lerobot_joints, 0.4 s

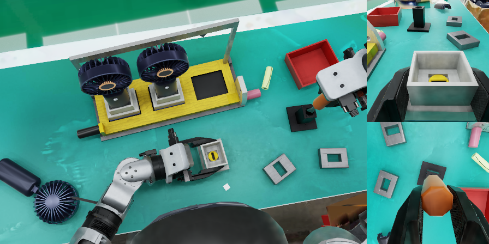R joints -107 -84 132 28 47 -35 72, 245 -269 145, -8 34 -94, 98 22 0, 22. L joints -17 21 -37 18 -12 -17 -49, 195 -67 39, 8 -98 -17, -100 -8 -1, 49. Camera 98 16 731, 24 -4 -97, -17 -99 0
{"right_j1.pos": -106.7, "right_j2.pos": -83.5, "right_j3.pos": 131.9, "right_j4.pos": 28.3, "right_j5.pos": 47.2, "right_j6.pos": -35.1, "right_j7.pos": 71.8, "right_grip.pos": 27, "left_j1.pos": -17.4, "left_j2.pos": 20.7, "left_j3.pos": -37.4, "left_j4.pos": 18.1, "left_j5.pos": -11.8, "left_j6.pos": -17.2, "left_j7.pos": -48.8, "left_grip.pos": 60}

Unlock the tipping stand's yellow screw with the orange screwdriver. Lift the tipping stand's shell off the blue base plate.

{"right_j1.pos": -105.8, "right_j2.pos": -83.0, "right_j3.pos": 132.1, "right_j4.pos": 28.7, "right_j5.pos": 47.2, "right_j6.pos": -35.7, "right_j7.pos": 71.7, "right_grip.pos": 0, "left_j1.pos": -17.4, "left_j2.pos": 20.7, "left_j3.pos": -37.3, "left_j4.pos": 18.1, "left_j5.pos": -11.8, "left_j6.pos": -17.2, "left_j7.pos": -48.8, "left_grip.pos": 10}
